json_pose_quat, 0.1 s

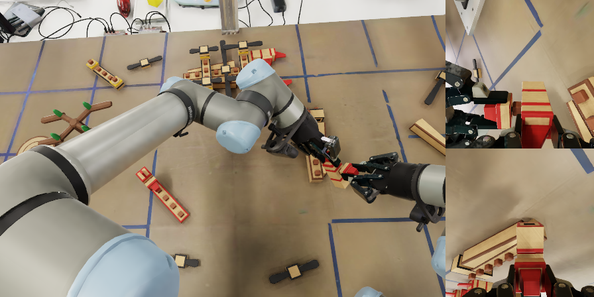R 408 -286 114, 43 50 -75, -72 69 5, 31. L 444 -247 103, -40 -63 -67, 43 51 -74, 31. Camera 181 -18 786, 41 5 -91, -2 -100 -7
{"right": {"position": [0.408, -0.286, 0.114], "rotation": [0.314, -0.358, 0.864, 0.162], "gripper": 0.031}, "left": {"position": [0.444, -0.247, 0.103], "rotation": [0.094, -0.292, -0.864, 0.398], "gripper": 0.031}}

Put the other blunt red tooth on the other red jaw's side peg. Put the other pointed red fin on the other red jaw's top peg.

{"right": {"position": [0.409, -0.284, 0.111], "gripper": 0.000}, "left": {"gripper": 0.000}}
